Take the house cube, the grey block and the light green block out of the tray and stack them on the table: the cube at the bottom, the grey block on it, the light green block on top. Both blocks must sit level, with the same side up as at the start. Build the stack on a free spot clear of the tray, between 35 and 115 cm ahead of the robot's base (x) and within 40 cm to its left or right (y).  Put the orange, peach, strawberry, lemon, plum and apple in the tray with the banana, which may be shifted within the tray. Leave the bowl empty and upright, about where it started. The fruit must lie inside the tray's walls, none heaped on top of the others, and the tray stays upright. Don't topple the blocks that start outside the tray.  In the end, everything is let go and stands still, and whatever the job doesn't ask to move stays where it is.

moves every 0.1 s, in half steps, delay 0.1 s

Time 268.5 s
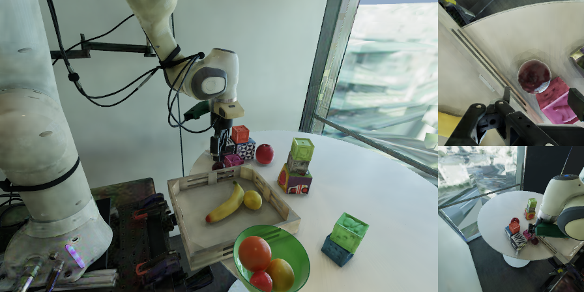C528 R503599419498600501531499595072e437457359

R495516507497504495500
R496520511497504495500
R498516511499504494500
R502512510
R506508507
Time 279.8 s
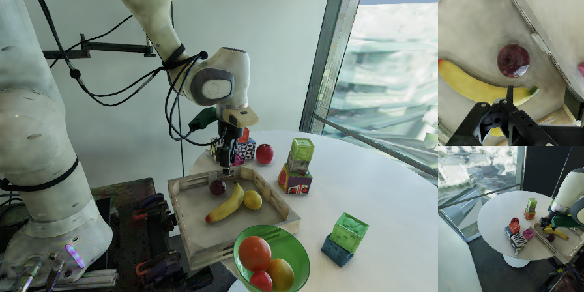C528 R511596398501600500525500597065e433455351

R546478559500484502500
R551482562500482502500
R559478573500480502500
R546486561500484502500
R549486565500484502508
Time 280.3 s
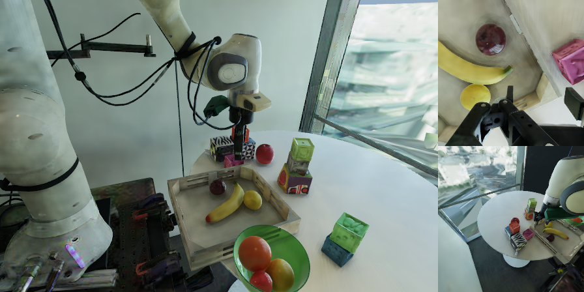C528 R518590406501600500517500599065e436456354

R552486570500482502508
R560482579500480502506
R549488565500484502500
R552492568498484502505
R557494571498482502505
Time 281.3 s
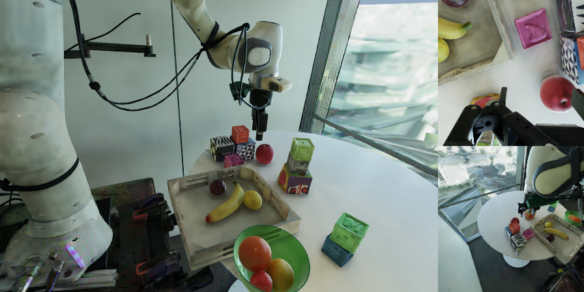C528 R536582427501600500497500600081e449463364

R566532584498478500500
R560546579498480500500
R552554570500482500500
R541558554500486502500
R529554541500490502500
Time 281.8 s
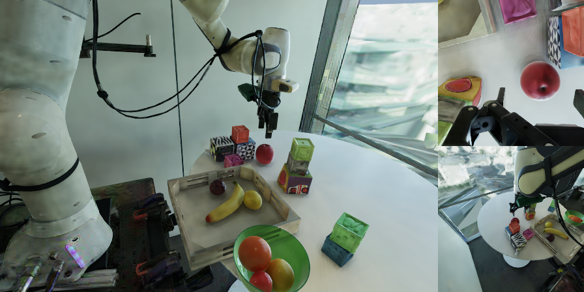C528 R545587438500600500487500599083e458471371

R521546532500492500500
R516538527500492500500
R514530526500494498500
R511528524
R509528523
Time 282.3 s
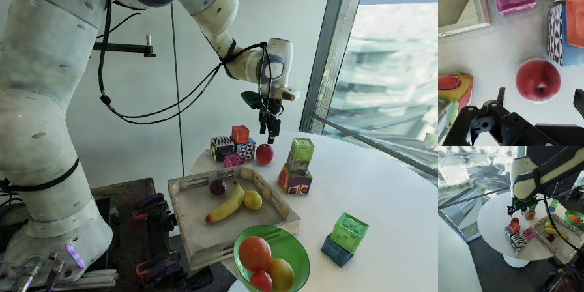C528 R548593440499600499484501599083e463476374

R509528521
R509530521
R511524520
R511520520
R511514520
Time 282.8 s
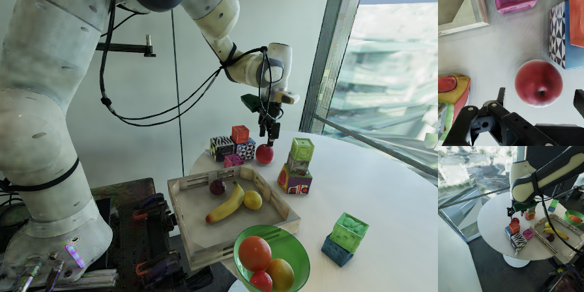C528 R548596441499600499483501599083e464478375

R508510519
R508510519
R508510519
R507510515
R506508509
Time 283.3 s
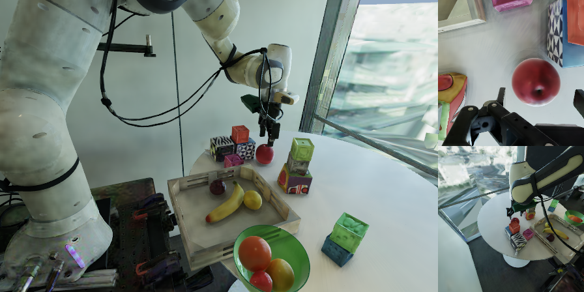C528 R549597442500600500483500598083e464478376

R505506503
R504502499
hold
hold
hold
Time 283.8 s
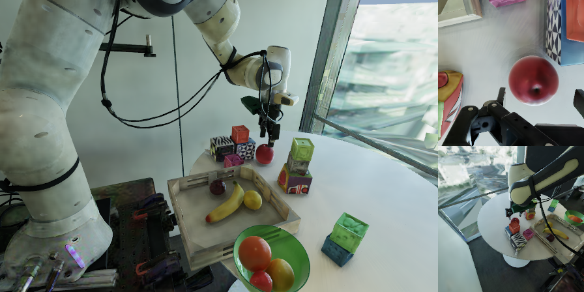C528 R550598443500600500482500598083e465480377

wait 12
R500502498
R502506500
R504512501
R507518503
R507526503
R509530504
R509536504
R511540506
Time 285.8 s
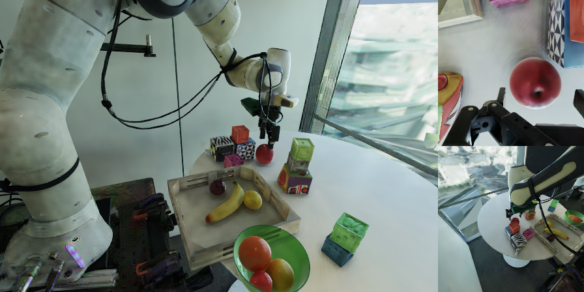C528 R549600443500600499482501598083e465480377

R511546506
R512550508
R510550508
R510546508
R512538508
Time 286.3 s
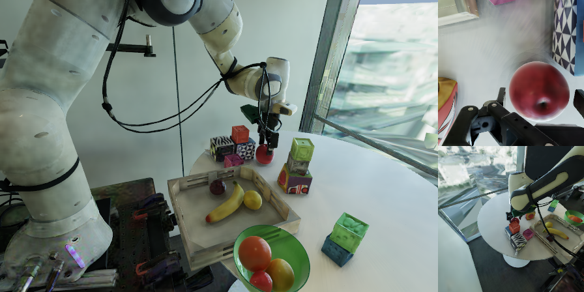C528 R549608443499600499482501598083e467483379

R511532506
R510528506
R510526506
R510522506
R508522507
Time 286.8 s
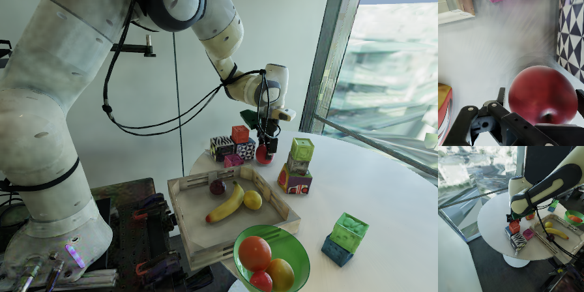C528 R549612443499600499482501598083e469485380

R507520505
R507518505
R507514505
R507510505
R507508505
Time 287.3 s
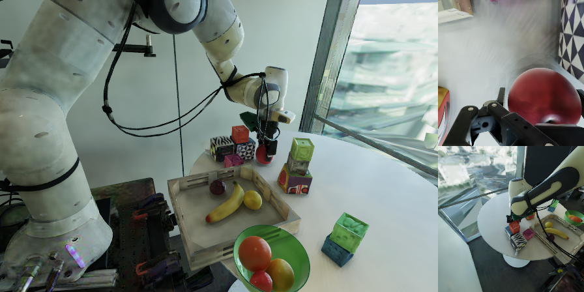C528 R549614443499600499482501598083e469486380

R509508504502498500460
R507508505502498500460
R507506503502500500460
R503508503502500500460
R503508503500500500460
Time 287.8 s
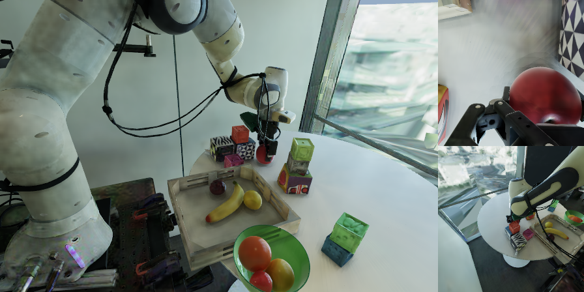C528 R550614443500600500481500598073e469486380

R502508502500500500460
R502508502
R502508502
R500508502
R500508502
R500508500
R500508500
R500508500
R500508500
R500508500
R500508500
R500508500
R500508500
R502494498
R501480496
R506448489
R509416484
R497382466
R480354447
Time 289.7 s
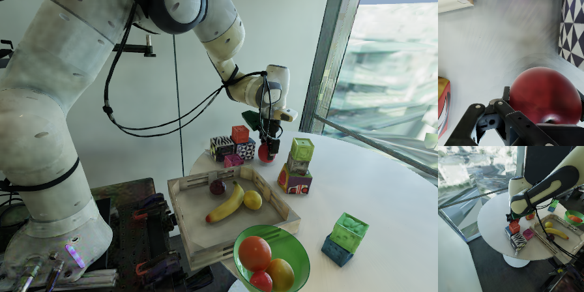C528 R552611443502600500481500598073e469485379

R456364430
R432386417
R415410410
R420438426499500506490
R414454425
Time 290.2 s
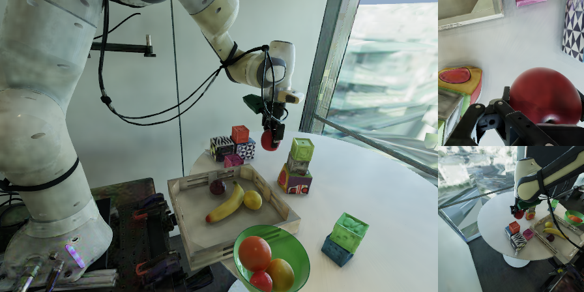C528 R550593434502600500481501598073e461474372

R411462423
R406464416
R419466430
R416468426
R412472425
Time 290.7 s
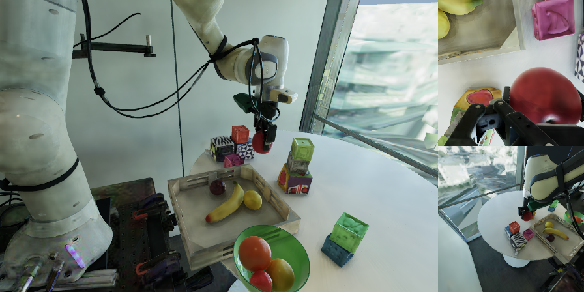C528 R541591424500600499481501598073e454467366

R406476418
R417476430
R417476428
R412478427
R407482422
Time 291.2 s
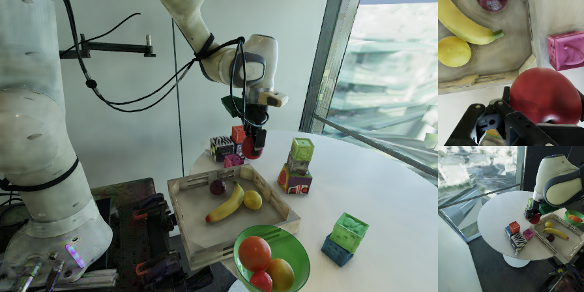C528 R529590413500600498481501598073e445460359

R420480434
R419482432
R417482428
R409486422
R422484433
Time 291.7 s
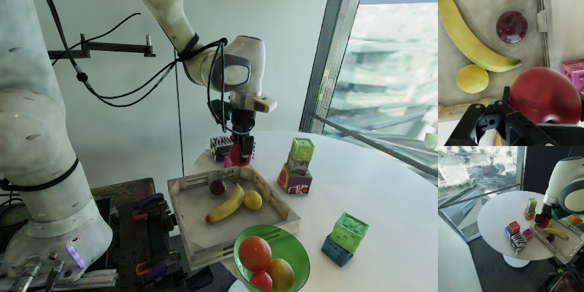C528 R518591402499600498481501598073e436456353

R419488432
R419490430
R413496423
R426494436
R424500435
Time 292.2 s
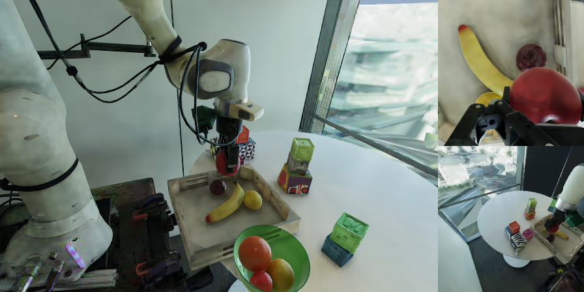C528 R507593391499600498481501598073e427454347

R424508435
R418516428
R434510441
R438522444
R446528451
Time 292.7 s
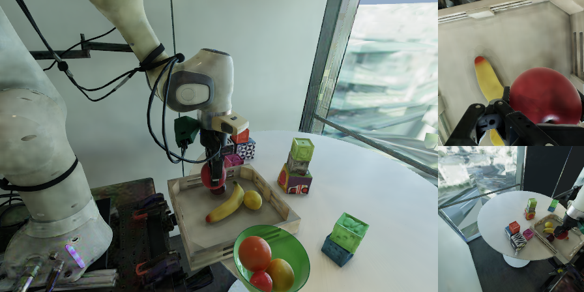C528 R497597382498600499481501598073e421453343

R448534452
R458538460
R471536470
R481534478
R485530481
